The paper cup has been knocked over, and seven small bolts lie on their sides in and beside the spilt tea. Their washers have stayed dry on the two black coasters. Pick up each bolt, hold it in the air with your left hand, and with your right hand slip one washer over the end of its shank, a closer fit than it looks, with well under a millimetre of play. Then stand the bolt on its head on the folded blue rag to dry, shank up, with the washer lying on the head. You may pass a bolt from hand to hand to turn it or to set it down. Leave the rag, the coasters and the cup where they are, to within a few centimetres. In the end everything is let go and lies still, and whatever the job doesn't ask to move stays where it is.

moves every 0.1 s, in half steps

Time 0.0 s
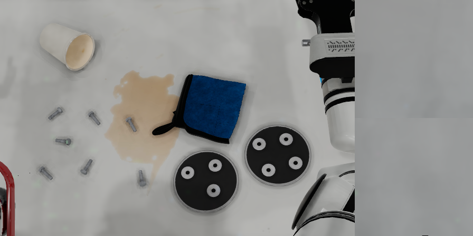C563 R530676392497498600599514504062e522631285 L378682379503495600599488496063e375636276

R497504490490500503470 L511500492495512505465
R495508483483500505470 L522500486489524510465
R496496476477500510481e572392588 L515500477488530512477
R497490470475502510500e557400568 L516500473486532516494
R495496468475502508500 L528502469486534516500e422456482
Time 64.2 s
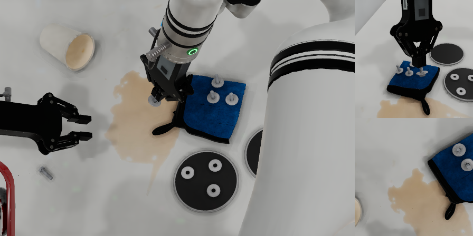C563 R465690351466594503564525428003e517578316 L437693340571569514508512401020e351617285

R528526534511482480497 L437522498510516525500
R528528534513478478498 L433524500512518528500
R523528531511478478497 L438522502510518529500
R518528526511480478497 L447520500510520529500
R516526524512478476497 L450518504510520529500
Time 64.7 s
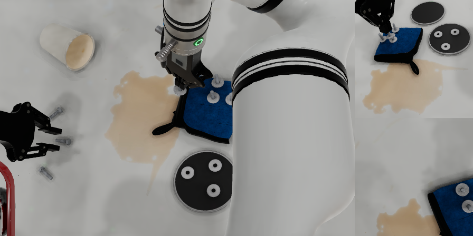C563 R473698359485598508580517443003e507582317 L422700339554584511488520403020e348611289

R509524519513478478498 L458516502508522527500
R507522519513478478498 L460516504508522527500
R506522513513478478498 L466514505506524527500
R502520514513478478497 L470514505506524527500e516472540
R497520507511480480498 L475510508506524525500
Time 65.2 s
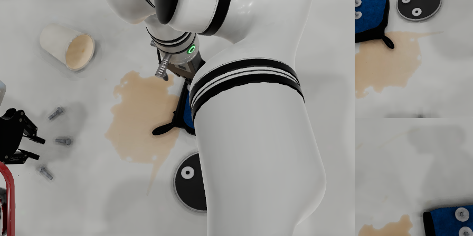C563 R477704363502598518591505459003e496585316 L413704338534594506464519408020e351605297

R495520505511482480497 L477508508506524525500
R494520501506488489497 L479510507504524526500
R492520499502494498497 L484510502502524524500
R498512502 L495504505500514514500
R500512500 L496504503500514514500
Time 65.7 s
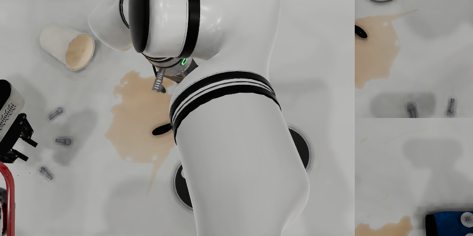C563 R476708364507597522594501466003e491589314 L408707339516599503446511417020e357602304

R500512500 L492510501499518518500
R500510498 L496506501498516516500
R500510498 L501506504498516516500
R500510500 L496510501497520519500
R500506498 L502506502500514510500
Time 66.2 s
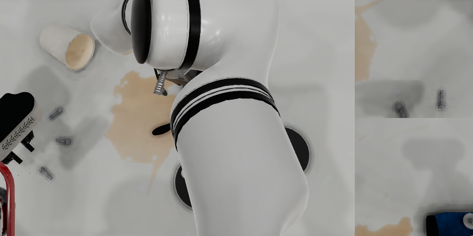C563 R476710364507597522594501466003e490592314 L405709339501600500433501425020e366602310

R500502498498500500514 L506502501
R500500498498500500511
R500502500500502500509
hold
hold
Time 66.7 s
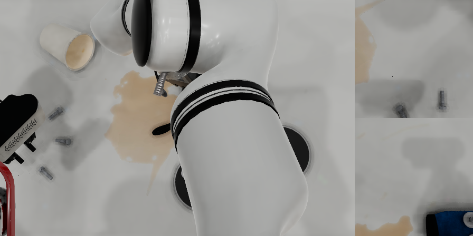C563 R476711364508597522594500466013e490592314 L406709339501600500433500426020e367602310

hold
hold
R500478500 L505506495
R500460500 L511510490
R507458479496506503516 L512512488
R515470451493514505516 L509514491
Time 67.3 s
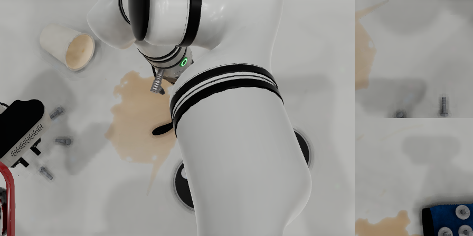C563 R477705359507598519592501462022e492585315 L408711338501600500432501426020e368603310

R513482455492512503510 L505510493
R512494460495510505500 L503510493
R512506448493514507500 L501510496
R520512430491514505500 L501512494
R515518437491516505500 L501512496
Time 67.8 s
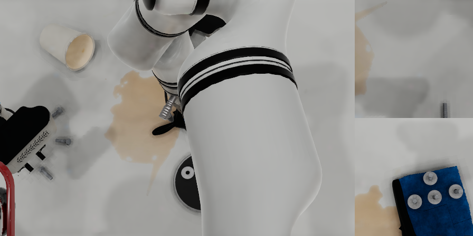C563 R481706345504599510587501451028e495578316 L409713337501600500432501426020e369605310

R514522443491514505500 L501512496
R513522451493512505500 L502510498
R512520460494510503500 L501508496
R505510477496506503500 L500506498
R502514484496506503500 L498508498
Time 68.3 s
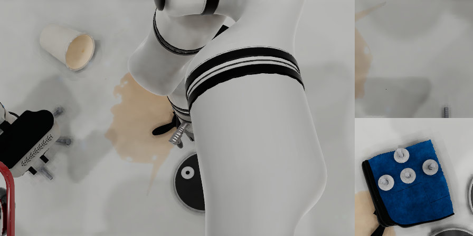C563 R483711335502600505582501443028e497579316 L409715336501600500432501426020e370606309

R500518488494508503500 L498510498
R502520488494508503500 L499510496
R504518489494508503500 L500508498
R502516488496508503500 L500506498
R501512492498506500500 L498504498
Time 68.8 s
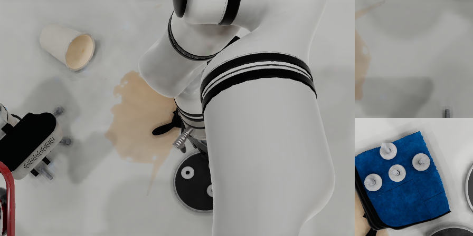C563 R484715333500600501578501438028e500583317 L410717336501600500432501426020e370607309

R501512494 L498508498
R500514498 L498512498
R502514498 L498514498
R502508498 L500508498
L498504498
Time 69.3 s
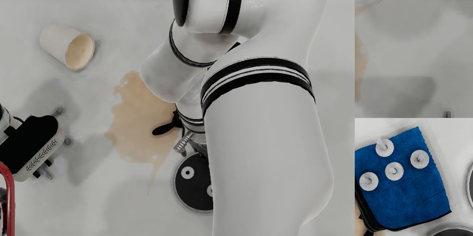C563 R484717332500600501578501437028e500585316 L410719336501600500432501426020e371608309

hold
hold
R500502500 L498504498
R500504500 L498506498
R500504500498500500486 L498504500498498500480
R500504500500500502486 L498504498498498500481
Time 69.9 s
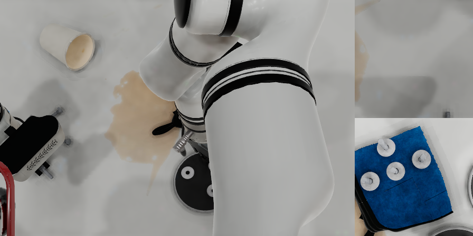C563 R483717333500600501578500438022e500586316 L409719336501600500433501426010e371608309

R502502498500500500490 L500502498500498500491
R501502496500500500494 L500502498500500502491
R501502496500500500494 L500502498500500500491
R501502496498500500494
R501502496498500500504
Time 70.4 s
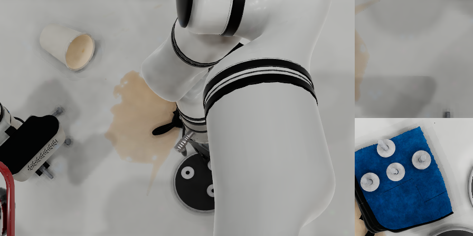C563 R483718333499600501578501438020e500586316 L409719336501600500433501426010e371608308

R502502498
hold
R501502496
R498472500499504504500 L518472501502498488491
R492442503498506510500 L539444504504496473491
R481418521500508514500 L557436514507492465491
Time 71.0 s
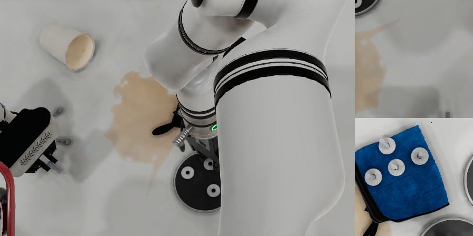C563 R482711332495600499577503436020e504581317 L416712336514599502435511425010e366606307

R478410528500512516500 L563446515508492462491
R478422526500510514500 L571458511507492465491
R484438525500510512500 L564466510503492469491
R483452519500508510500 L554474508502496473491
R484458517500508510500 L556476508504496473491
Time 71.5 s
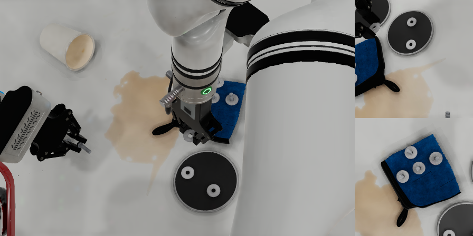C563 R476695337483599499571511431020e513570316 L433703339541591508444532424010e359608302

R482460513498506510500 L562474509504494471491
R486466512498506510500 L560476507502494473491
R486468514500508510500 L560474507500494474491
R486468512500510512500 L564472506501494469491
R483472511500508510500 L560472507502494471491
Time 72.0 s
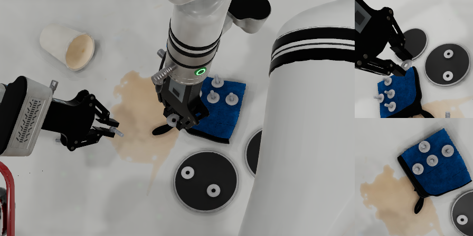C563 R472687339474597499566517427020e519567315 L448696342561578513456547423010e358613297

R487474510498508512500 L543476502500494472491e499522478
R480470513496508515500 L535468505501494467491e495528468
R484472515496512515500 L517480505466462465491
R482474513498512516500 L504496499432434464491
R483478511498510516500 L501502496420432464491
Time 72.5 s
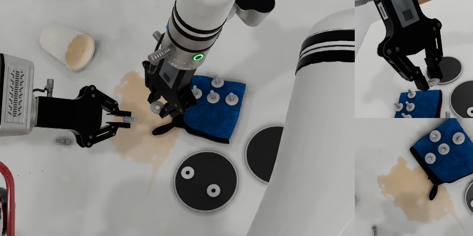C563 R466680342461592499558523422020e525568313 L454691342577562516496529404010e358620290

R483480511498510516500 L502500500417434462491
R485486508496512515500 L502500500452462477491
R485490506496510515500 L501500496487490492491
R484498504499506508500
R488504502
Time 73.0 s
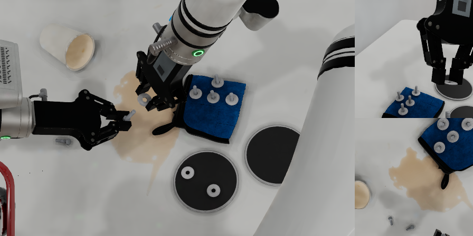C563 R463678343452588500550527418020e529571312 L454691342581556517520500402010e359623286

R490504500
R490506500
R490508502
R488510500
R490508502
